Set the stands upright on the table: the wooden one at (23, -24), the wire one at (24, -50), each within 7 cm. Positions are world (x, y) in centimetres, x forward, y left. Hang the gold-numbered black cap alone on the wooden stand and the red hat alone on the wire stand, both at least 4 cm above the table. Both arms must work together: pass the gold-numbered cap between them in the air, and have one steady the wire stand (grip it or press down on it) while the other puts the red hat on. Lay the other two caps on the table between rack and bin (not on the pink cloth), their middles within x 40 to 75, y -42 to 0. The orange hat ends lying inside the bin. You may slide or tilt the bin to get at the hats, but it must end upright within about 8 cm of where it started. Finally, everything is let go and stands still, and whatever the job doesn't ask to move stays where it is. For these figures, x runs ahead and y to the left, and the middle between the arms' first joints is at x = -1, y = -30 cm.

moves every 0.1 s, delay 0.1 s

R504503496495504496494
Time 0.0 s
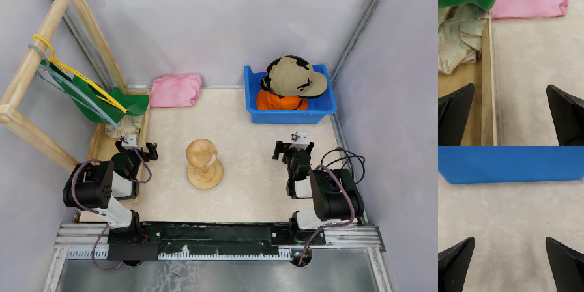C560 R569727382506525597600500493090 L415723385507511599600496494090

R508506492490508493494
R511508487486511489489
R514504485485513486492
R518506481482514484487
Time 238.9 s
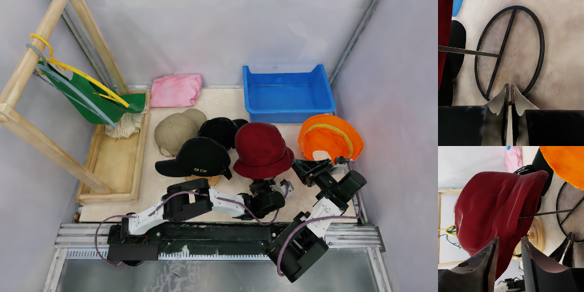C560 R567703351453516587513599489028 L541741350535535587552570451000

R499495486504500498505 L495515497498501504500
R499494488503499500505 L495515497498501504500
R500491489504500499500 L495515497498501504500
R502490490504500499500 L495515497498501504500
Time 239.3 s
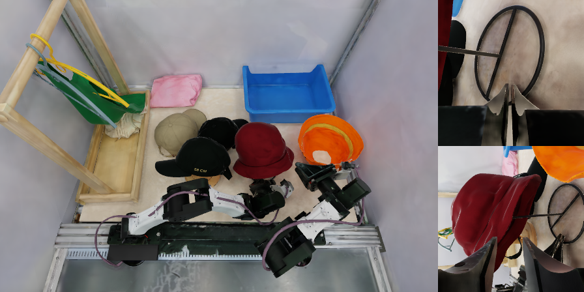C560 R571703347461515591520598493033 L541741350535535587552570451000

R499490490504500499500 L495515497498501504500
R499490490504500500500 L495515497498501504500
R499489491505500500500 L495515497498501504500
R496490493504498502500 L495515497498501504500
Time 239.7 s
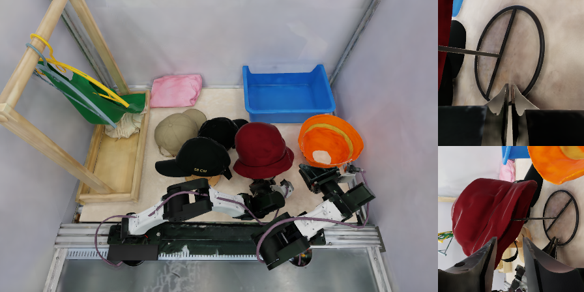C560 R574703345466515593524597493033 L541741350535535587552570451000

R494490495504497502500 L495515497498501504500
R492490496503496503500 L495515497498501504500
R493490497503497504500 L495515497498501504500
R494489497503497504500 L495515497498501504500
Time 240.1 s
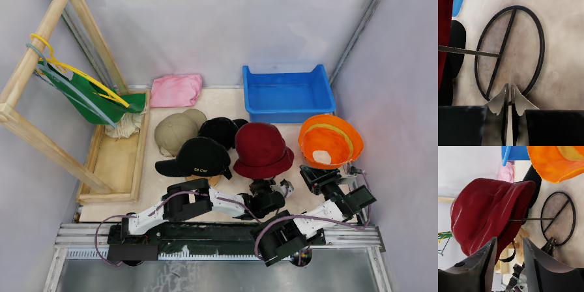C560 R574703344467515593526596494033 L541741350535535587552570451000

R494489497503497504500 L495515497498501504500
R495490498502497504500 L495515497498501504500
R496493498502498503500 L495515497498501504500
R497497499 L495515497498501504500
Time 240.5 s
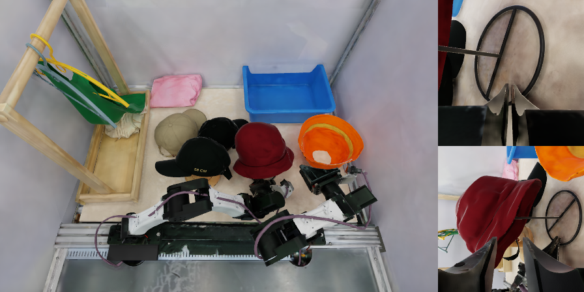C560 R573701343465512593524597497033 L541741350535535587552570451000

L495515497498501504500
L495515497498501504500
L495515497498501504500
R500502500 L495515497498501504500
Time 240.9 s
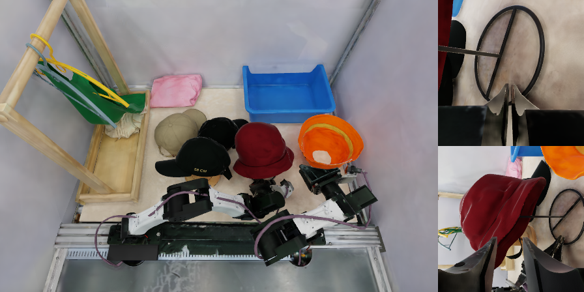C560 R572700343464510593523597498033 L541741350535535587552570451000

R500502500 L495515497498501504500
R500503500 L495515497498501504500
R500503500 L495515497498501504500
R500503500 L495515497498501504500
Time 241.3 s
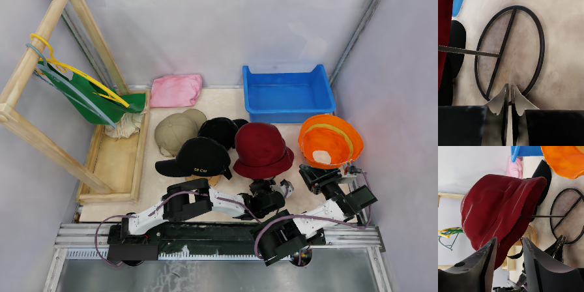C560 R572700343464510593522598498033 L541741350535535587552570451000

L495515497498501504500
L495515497498501504500
L495515497498501504500
L495515497498501504500
